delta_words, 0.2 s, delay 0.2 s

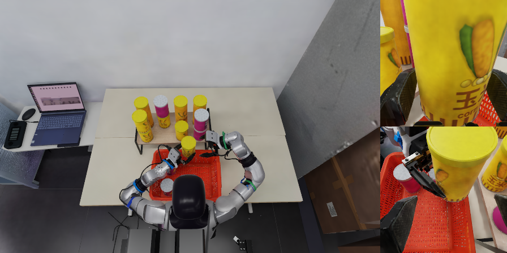R 59 905 419, -82 58 2, 2 -1 100, 81. L 2 952 429, 75 1 66, 66 1 -75, 67. Camera 1174, 1 86 51, 100 -1 0

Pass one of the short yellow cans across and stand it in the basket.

R right 8 up 8 away 4 cw 1 open 1 L right 5 down 8 near 3 cw 1 close 13
